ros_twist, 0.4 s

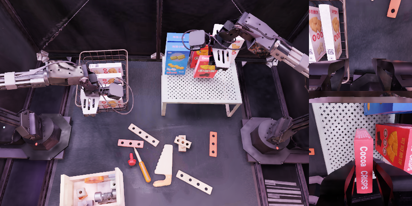R 206 -188 305, 18 16 -97, 98 -1 18, 20. L 76 242 170, 0 2 -100, -100 -9 0, 40. Camera -293 8 957, 44 0 -90, 2 -100 1

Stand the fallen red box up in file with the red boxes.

right_twist: {linear: {x: 0.022, y: 0.000, z: 0.000}, angular: {x: 0.00, y: 0.13, z: 0.00}}
right_gripper: {position: 0.008}
left_twist: {linear: {x: 0.000, y: 0.000, z: 0.000}, angular: {x: 0.00, y: 0.00, z: 0.00}}
left_gripper: {position: 0.040}
